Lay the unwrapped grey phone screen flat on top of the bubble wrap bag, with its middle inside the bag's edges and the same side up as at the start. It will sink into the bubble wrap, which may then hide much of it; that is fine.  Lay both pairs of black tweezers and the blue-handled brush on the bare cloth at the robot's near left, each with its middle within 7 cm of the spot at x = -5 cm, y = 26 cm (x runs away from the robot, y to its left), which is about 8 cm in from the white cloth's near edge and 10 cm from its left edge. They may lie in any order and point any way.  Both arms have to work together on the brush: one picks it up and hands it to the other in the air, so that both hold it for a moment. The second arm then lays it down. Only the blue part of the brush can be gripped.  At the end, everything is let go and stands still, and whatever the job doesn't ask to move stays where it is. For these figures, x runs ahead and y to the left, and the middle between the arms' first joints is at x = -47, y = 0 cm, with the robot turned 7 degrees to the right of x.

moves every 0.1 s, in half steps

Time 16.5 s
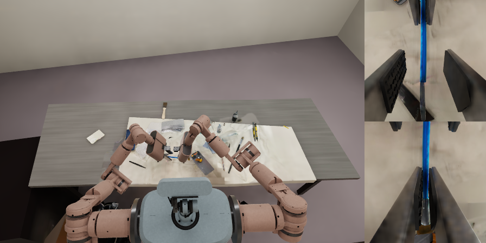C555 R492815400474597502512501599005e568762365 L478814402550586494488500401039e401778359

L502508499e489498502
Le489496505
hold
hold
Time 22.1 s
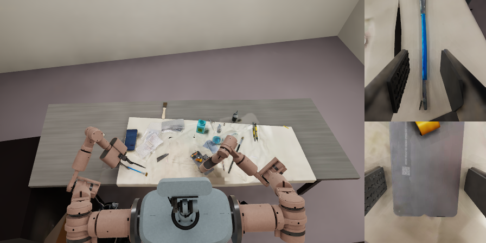C555 R532830391482596520581503558081e604784353 L415822390546587479460499409032e361776345

hold
hold
hold
R500502500500500500460
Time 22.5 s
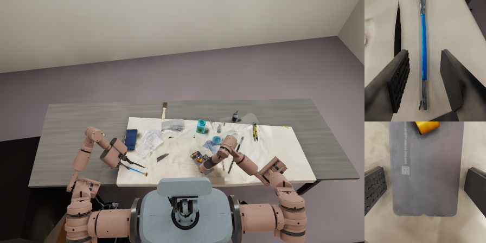C555 R532830391482596520581503558076e605783354 L415822390546587479460499409032e361776345

R500500500500500500460
R500500500500500500460
R500500500500500500460
R500500500500500500460
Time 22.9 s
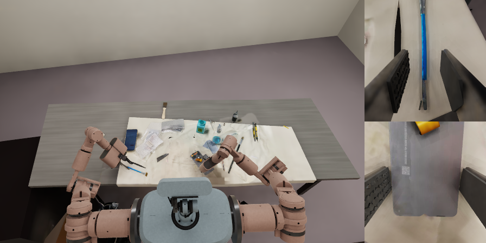C555 R532830391482596520581503558071e605783354 L415821390546587479460499409032e361776345

hold
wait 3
R498492501 L501492502500500500540
R497482502497498499490 L504484502500500500540
R482464504499486498490 L527470507501496502527
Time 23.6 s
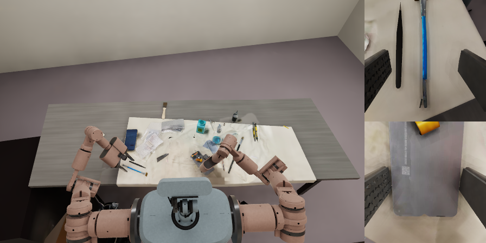C555 R532828391483597519580503560071e604781356 L415819391545587480461499408074e362775347

R466448509502474499490 L548462510502492503510
R438442517503458501490e466442551 L581456518506490506500
R415444521503446501490e451434553 L603456524505488509500
R396458528502438499490 L619456526505488509500
